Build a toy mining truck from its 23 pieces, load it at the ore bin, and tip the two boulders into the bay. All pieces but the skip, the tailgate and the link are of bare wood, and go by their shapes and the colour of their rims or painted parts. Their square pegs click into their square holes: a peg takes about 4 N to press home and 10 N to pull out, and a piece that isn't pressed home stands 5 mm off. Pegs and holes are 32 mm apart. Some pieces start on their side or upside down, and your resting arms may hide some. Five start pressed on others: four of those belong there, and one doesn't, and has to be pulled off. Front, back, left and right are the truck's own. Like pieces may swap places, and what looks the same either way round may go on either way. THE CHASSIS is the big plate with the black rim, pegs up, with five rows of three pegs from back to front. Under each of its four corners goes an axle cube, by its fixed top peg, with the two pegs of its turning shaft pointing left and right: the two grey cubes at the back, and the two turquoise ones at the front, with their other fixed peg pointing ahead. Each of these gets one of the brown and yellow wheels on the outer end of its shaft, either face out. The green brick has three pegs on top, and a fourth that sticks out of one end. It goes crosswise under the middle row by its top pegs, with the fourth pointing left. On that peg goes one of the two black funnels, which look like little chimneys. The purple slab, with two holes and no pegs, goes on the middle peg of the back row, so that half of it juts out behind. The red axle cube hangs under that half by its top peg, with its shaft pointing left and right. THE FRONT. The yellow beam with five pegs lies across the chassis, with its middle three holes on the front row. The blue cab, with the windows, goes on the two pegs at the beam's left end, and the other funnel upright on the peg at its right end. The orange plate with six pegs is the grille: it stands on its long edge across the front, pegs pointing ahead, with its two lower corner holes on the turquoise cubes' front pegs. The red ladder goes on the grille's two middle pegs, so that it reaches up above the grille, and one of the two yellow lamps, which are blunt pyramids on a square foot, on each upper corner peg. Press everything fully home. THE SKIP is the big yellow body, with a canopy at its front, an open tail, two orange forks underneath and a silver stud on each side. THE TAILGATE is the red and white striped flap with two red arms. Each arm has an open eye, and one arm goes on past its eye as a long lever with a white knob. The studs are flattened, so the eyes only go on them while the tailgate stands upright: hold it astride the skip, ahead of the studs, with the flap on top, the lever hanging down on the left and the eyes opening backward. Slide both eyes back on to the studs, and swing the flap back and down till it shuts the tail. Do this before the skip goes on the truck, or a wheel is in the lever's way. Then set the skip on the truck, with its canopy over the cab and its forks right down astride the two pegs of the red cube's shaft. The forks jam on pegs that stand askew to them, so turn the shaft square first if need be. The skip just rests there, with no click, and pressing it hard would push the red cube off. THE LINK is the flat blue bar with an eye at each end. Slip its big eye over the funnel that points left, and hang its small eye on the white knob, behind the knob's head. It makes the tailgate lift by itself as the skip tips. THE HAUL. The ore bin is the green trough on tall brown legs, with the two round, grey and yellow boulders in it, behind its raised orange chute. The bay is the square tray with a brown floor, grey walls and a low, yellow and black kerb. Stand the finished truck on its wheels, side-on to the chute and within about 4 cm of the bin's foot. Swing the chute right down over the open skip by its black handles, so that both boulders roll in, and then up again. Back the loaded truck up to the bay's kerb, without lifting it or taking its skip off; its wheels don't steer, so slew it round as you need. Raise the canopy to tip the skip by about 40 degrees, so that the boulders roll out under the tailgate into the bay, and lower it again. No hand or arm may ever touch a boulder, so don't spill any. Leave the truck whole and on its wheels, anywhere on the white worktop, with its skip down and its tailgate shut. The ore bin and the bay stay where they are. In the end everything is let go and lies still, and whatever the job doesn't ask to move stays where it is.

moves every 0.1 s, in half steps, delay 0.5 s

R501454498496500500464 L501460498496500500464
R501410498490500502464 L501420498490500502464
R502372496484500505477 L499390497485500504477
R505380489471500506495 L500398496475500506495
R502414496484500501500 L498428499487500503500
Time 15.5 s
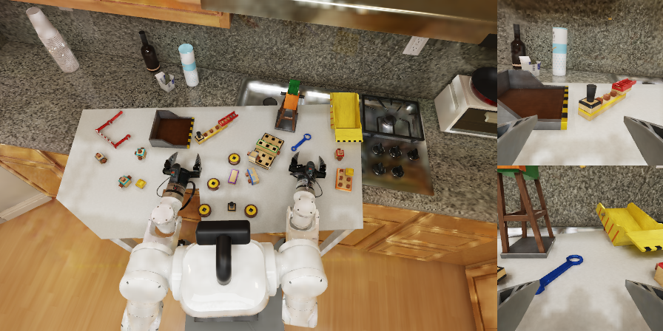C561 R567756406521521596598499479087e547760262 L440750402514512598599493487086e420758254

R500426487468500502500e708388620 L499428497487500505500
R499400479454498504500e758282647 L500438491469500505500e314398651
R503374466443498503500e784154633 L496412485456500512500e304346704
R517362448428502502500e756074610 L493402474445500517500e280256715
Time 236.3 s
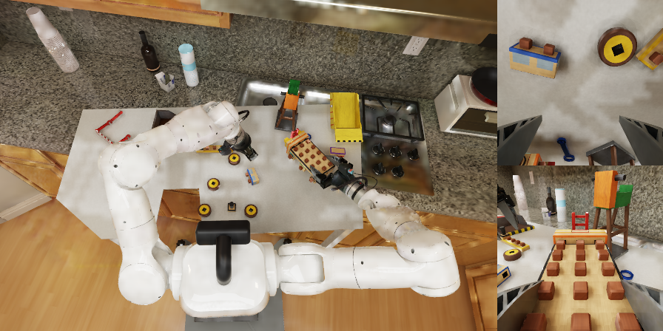C561 R569735386443527578581499559078e597654279 L503740400530593521442500581077e430646330

L438520458491500513500e509476473
L459512475495500511500
L460514473493500510500
L449518464492502512500
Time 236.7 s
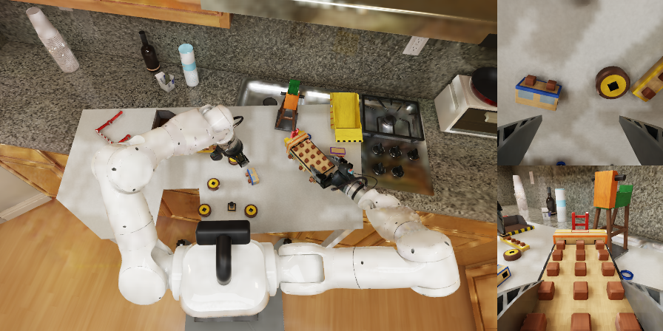C561 R569735387443527578581499559078e597654279 L494743394523596517443500582077e430642326

L442520460491502513500e513480478
L460512472494500508500e527480477
L466508479496500509500
L466510479494500508500
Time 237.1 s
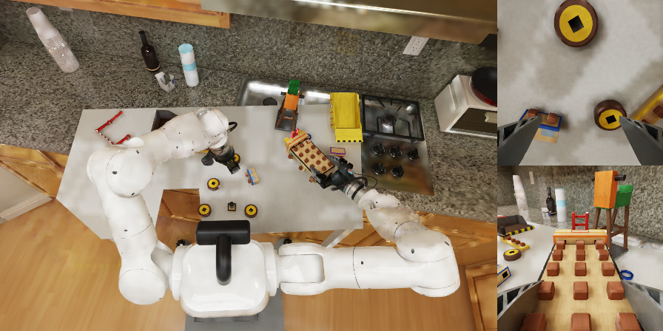C561 R569735387443527578581499559078e597654279 L484746387515598511443499582077e430638323

L470510479494500508500
L475508483495500506500e526490488
L479506488e534488485
L479504492497500505500
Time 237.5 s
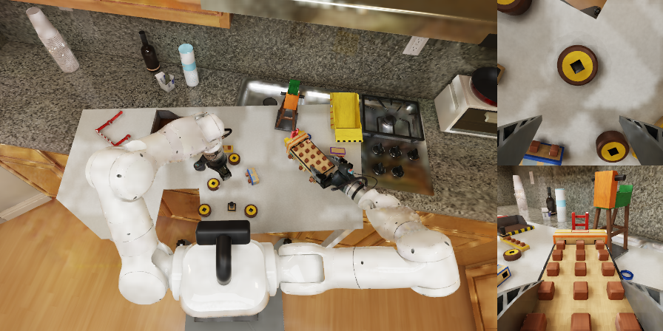C561 R569735387443527578581499559078e597654279 L476749381509599506444500583077e432636320

L482504491
L487504491498500504500
L487504491e520494492
L486504493498500504500e525494490
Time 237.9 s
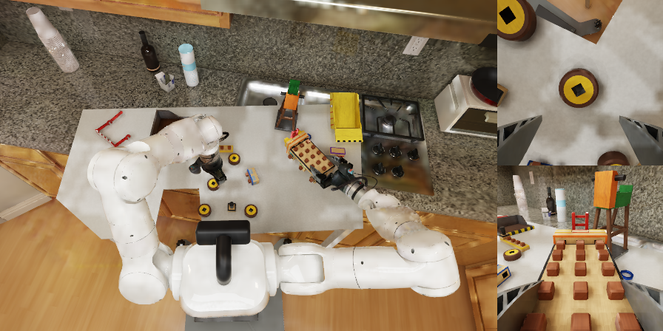C561 R569735387443527578581499559078e597654279 L471751377504600502445500583077e435635318

L489502495
L494500499
L497500501
hold
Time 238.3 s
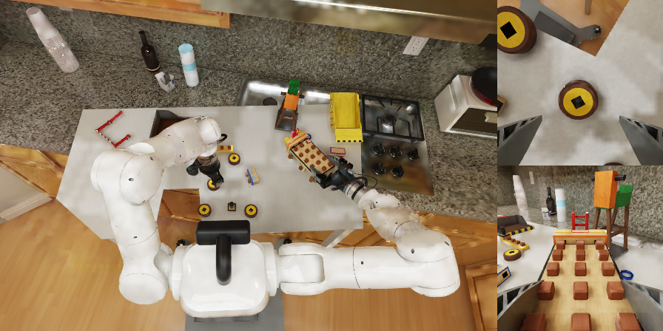C561 R569735387443527578581499559078e597654279 L468752375502600501445500584077e437634317

hold
hold
L507508499
L514516498
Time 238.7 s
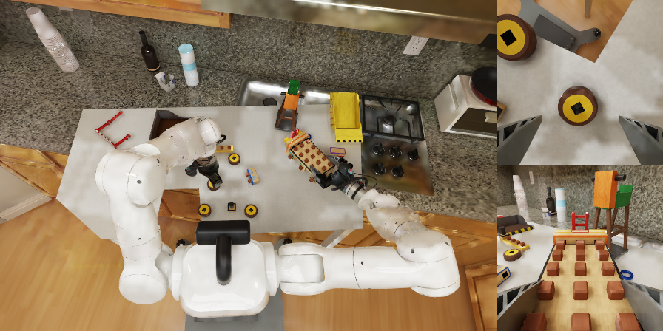C561 R569735387443527578581499559078e597654279 L467752375501600500445500584077e440633316

L511530496
L504538497
L500534496e518510513
L499526497e518508509
L499522497
L499520497
L499518497
